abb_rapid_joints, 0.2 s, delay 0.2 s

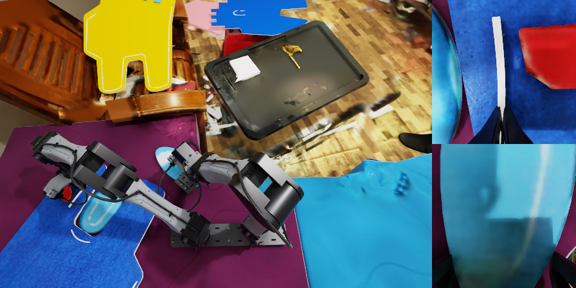R joints 46 88 39 -19 -1 -4, 210 134 19, 24 28 -93, 78 -63 1, 81. L joints 62 139 118 -70 -17 -88, 172 527 34, -26 12 -96, 49 87 -2, 4. Camera -104 29 838, 48 1 -88, -2 -100 -2
T_ROB_R: MoveAbsJ [46.3,88.1,39.1,-19.0,-1.3,-4.3], vmax, fine, tool0;
T_ROB_R: g_MoveTo 80.7;
T_ROB_L: MoveAbsJ [62.4,138.7,117.8,-69.7,-16.7,-88.2], vmax, fine, tool0;
T_ROB_L: g_MoveTo 4.4;

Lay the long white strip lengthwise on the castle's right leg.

T_ROB_R: MoveAbsJ [46.0,88.5,38.9,-18.5,-1.2,-4.1], vmax, fine, tool0;
T_ROB_R: g_MoveTo 39.0;
T_ROB_L: MoveAbsJ [62.0,139.3,115.0,-66.6,-16.7,-88.6], vmax, fine, tool0;
T_ROB_L: g_MoveTo 0.0;
